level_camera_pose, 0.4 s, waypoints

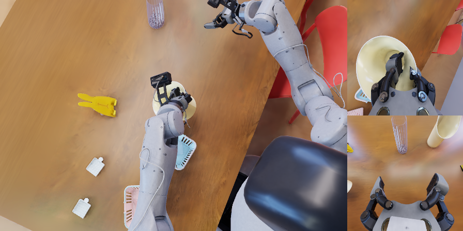R 141 1144 623, -71 61 35, 44 0 90, 121. L 34 1155 310, 24 75 62, 88 -44 19, 8. Camera 1368, 0 98 19, 100 0 0
R535786406429561535544500590121 L509789327524575562588456519008

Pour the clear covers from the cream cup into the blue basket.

L513796333506577563598484510000
